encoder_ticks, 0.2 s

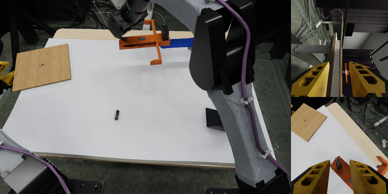R joints 34 137 135 -55 -11 -16, 475 122 150, 35 46 -82, 80 -60 1, 40. L joints 56 160 93 63 84 -88, 421 563 -1, 89 -46 -1, 2 2 100, 40. Camera -85 -3 556, 58 6 -81, 6 -100 -3
2431,3607,3586,1428,1926,1864,40,2689,3870,3109,2768,3000,1043,40

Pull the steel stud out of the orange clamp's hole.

2428,3610,3586,1431,1922,1857,39,2689,3870,3109,2768,3000,1043,41
